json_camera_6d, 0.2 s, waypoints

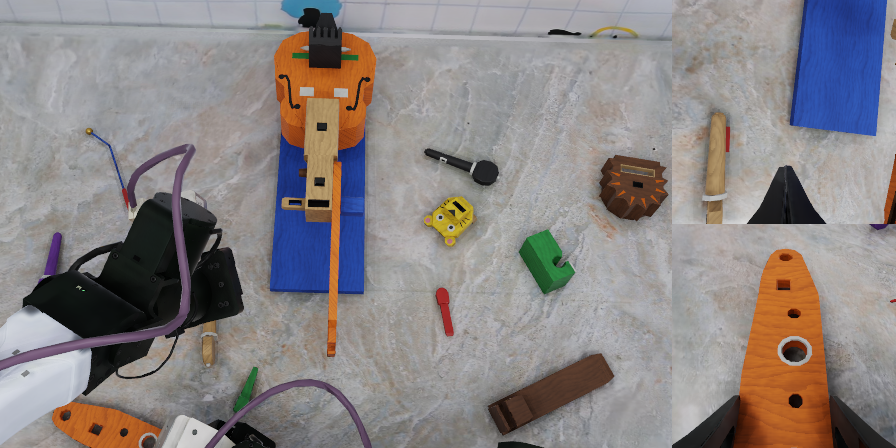R -167 254 778, -81 -3 59, 35 -83 44, 45. L -124 63 795, 26 -6 96, 93 -25 -27, 0. Camera 841, 2 -47 -88
{"right": {"position": [-0.167, 0.254, 0.778], "rotation": [-0.475, -0.559, -0.680, 0.352, -0.829, 0.435], "gripper": 0.045}, "left": {"position": [-0.124, 0.063, 0.795], "rotation": [-0.259, -0.966, 0.015, 0.929, -0.254, -0.269], "gripper": 0.000}}

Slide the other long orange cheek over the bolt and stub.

{"right": {"position": [-0.168, 0.241, 0.754], "rotation": [-0.448, -0.561, -0.696, 0.351, -0.826, 0.440], "gripper": 0.000}, "left": {"position": [-0.124, 0.063, 0.795], "rotation": [-0.260, -0.966, 0.014, 0.929, -0.254, -0.268], "gripper": 0.000}}
